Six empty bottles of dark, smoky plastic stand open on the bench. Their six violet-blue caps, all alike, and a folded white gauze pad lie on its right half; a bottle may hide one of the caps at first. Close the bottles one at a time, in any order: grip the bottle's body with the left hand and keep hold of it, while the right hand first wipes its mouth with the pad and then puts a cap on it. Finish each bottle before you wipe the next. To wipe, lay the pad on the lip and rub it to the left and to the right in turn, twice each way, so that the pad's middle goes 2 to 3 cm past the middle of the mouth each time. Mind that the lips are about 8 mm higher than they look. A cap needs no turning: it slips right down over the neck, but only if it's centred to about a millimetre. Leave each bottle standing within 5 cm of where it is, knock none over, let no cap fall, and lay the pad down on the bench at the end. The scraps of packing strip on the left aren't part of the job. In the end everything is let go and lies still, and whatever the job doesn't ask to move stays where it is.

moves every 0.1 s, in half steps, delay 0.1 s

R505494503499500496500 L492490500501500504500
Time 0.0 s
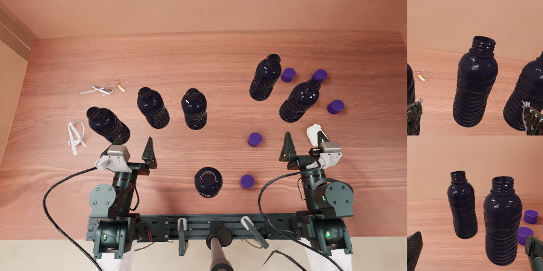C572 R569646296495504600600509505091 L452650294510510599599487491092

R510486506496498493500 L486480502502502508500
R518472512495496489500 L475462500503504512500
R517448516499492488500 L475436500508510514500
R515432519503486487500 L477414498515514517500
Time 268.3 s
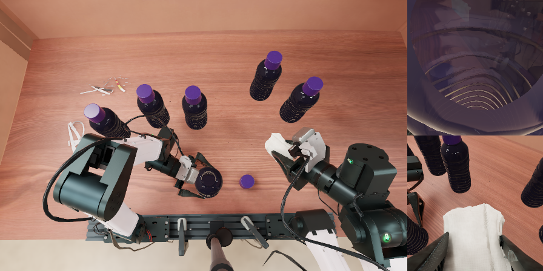C572 R545633280444554563575501566044 L505675264589524462461500408091

R451458447510466506500
R449456439508462506500
R457460447506468507500
R459460445506468507500
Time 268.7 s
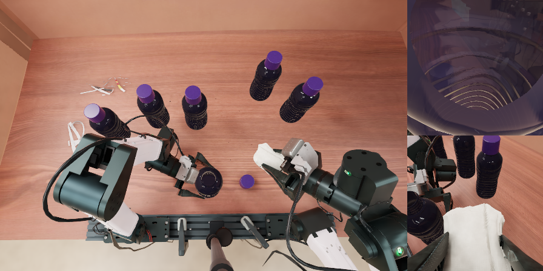C572 R537627272432551553561499579044 L505675264589524462461499408091

R454462435504464507500
R463466446504470507500
R468488457503480505500
R470508464503486503500
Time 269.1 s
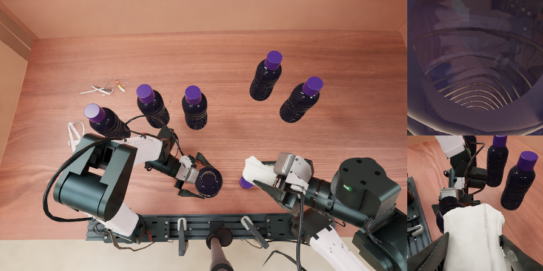C572 R529623263422549539545500589044 L505675264589524462461499408091

R480512478503494503500
R490536494
R492546502497508497500
R494546502497506497500
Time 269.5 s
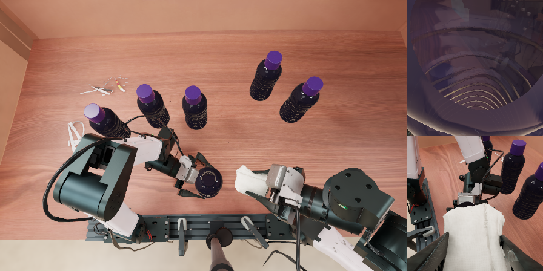C572 R525623260419546535539499592044 L505675264589524462461499408091

R497540505497508497500
R500530506498506499500
R499528502
R498530501
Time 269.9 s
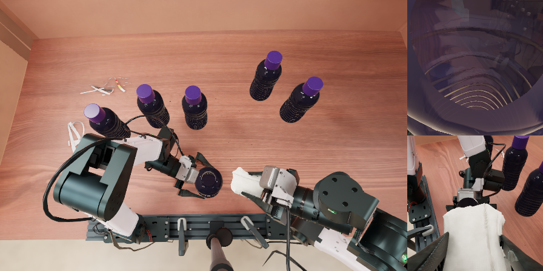C572 R524627260419547536541500591044 L505675264589524462461499408091

R496532499
R496532499
R498530499
R500524500
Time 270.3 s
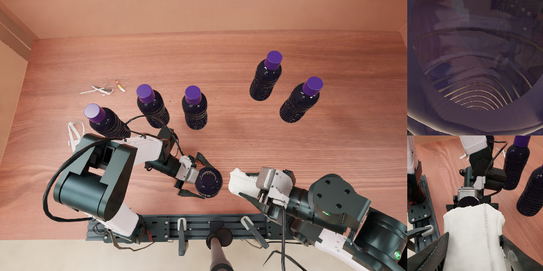C572 R523629259419547536540500591044 L505675264589524462461499408091

R502520501
R502516501
R502516501
R502516499
